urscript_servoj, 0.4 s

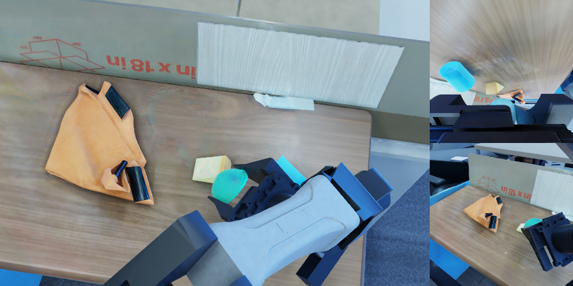R joints -45 111 75 -65 -38 69, 309 -114 74, 34 54 -77, -88 48 -5, 56. Camera 43 -140 823, 40 7 -91, 17 -99 0
servoj([-0.7842, 1.9361, 1.3117, -1.1320, -0.6698, 1.2032])
rq_move(61)

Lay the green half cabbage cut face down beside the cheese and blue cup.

servoj([-0.8199, 2.0233, 1.2645, -1.1021, -0.6536, 1.1780])
rq_move(80)
